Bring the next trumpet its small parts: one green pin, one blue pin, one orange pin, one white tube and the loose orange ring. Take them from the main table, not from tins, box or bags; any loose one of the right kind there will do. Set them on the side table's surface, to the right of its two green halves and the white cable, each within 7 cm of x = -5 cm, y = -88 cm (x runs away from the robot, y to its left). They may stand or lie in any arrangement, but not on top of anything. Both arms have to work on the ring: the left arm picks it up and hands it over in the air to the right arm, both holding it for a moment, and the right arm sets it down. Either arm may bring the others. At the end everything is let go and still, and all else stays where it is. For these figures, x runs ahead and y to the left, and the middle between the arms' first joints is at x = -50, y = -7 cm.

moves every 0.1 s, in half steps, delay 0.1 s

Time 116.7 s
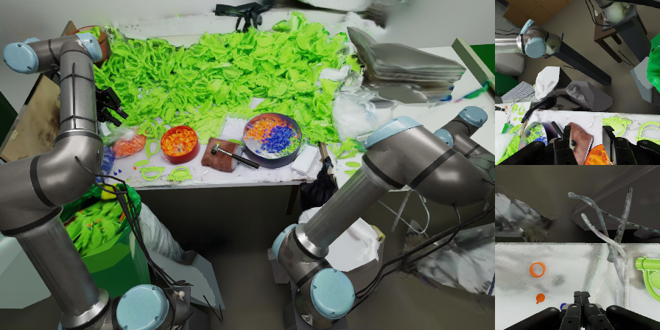C557 R675751406501600500400501494003 L388677412567567468427566483040

R499540499
R499532499
R499528499
R499522499
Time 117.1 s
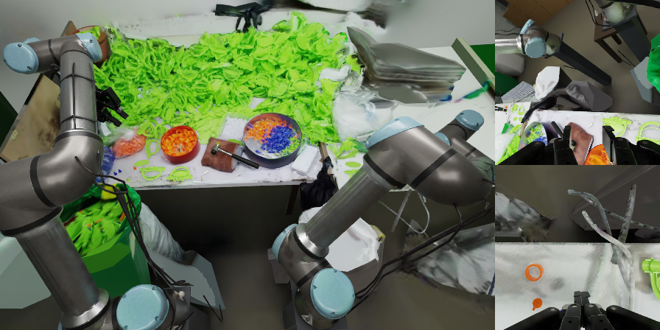C557 R675755406501600500400501494003 L388677412567567468427566483040

R499518499
R499514499500498500515
R499510499500498500515
R499508499500498500515
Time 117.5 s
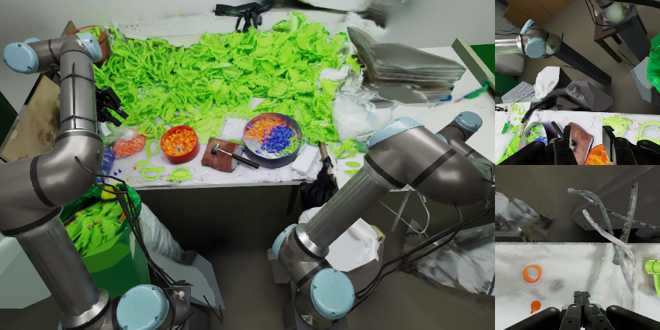C557 R675756406501600500400501494003 L388677412567567468427566483040

R499504499499500501515
hold
hold
hold
